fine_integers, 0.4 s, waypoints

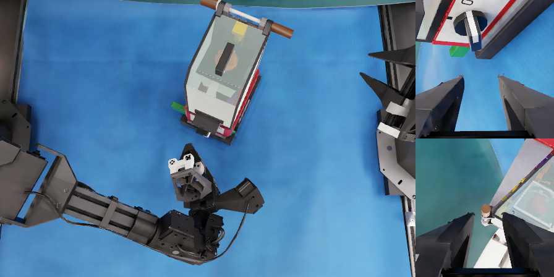R 73 -245 290, 59 53 -61, -80 32 -50, 24. L -16 25 62, 89 10 -44, -38 -36 -85, 29. Camera -153 3 790, 22 -1 -97, 1 -100 1
7324,-24528,28978,-14477,16957,233,2404,-1609,2514,6232,-18660,11930,-10780,2921

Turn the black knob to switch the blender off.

7374,-24537,28960,-14413,16952,327,2502,-1795,2167,6386,-18765,11968,-10802,2988
